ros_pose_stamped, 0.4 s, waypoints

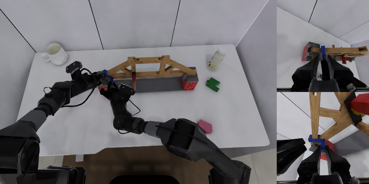R 385 163 119, 91 32 -26, 5 -70 -72, 14. L 394 207 169, 67 -40 -63, 5 -81 58, 26. Camera -5 23 834, 44 2 -90, 1 -100 -2
right_pose: {position: {x: 0.3846, y: 0.1626, z: 0.1188}, orientation: {x: -0.768, y: 0.194, z: -0.508, w: 0.339}}
right_gripper: {position: 0.0135}
left_pose: {position: {x: 0.3942, y: 0.2073, z: 0.1692}, orientation: {x: 0.893, y: 0.131, z: 0.332, w: 0.275}}
left_gripper: {position: 0.0261}

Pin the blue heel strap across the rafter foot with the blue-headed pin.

right_pose: {position: {x: 0.3868, y: 0.1607, z: 0.1207}, orientation: {x: -0.765, y: 0.196, z: -0.512, w: 0.338}}
right_gripper: {position: 0.0000}
left_pose: {position: {x: 0.3946, y: 0.2075, z: 0.1757}, orientation: {x: 0.889, y: 0.133, z: 0.337, w: 0.281}}
left_gripper: {position: 0.0268}
